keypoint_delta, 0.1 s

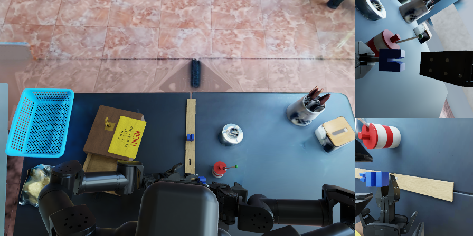R 125 1098 191, -25 84 49, -97 -23 -10, 43. L 92 1179 234, 96 26 10, -2 43 -90, 6. Camera 1257, 1 92 40, 100 -1 0

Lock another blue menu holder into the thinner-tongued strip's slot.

R500500500505501500496499499 L504502499502494507501499496
